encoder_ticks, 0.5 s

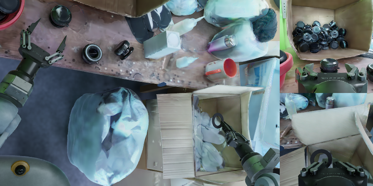R joints 0 -17 -73 101 88 -1 -3, 376 -596 106, 70 -4 -71, -6 -100 0, 11. L joints 61 -71 -2 -87 -17 -7 -5, 574 59 53, 93 -36 -11, -36 -93 0, 82. Camera 255 240 858, 19 -51 -84, 8 -84 53
2050,1857,1218,3192,3053,2035,2011,11,2738,1235,2029,1062,1858,1966,1991,82

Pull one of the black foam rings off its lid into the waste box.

2045,1852,1217,3162,3066,2039,1994,0,2737,1235,2029,1062,1858,1966,1991,83
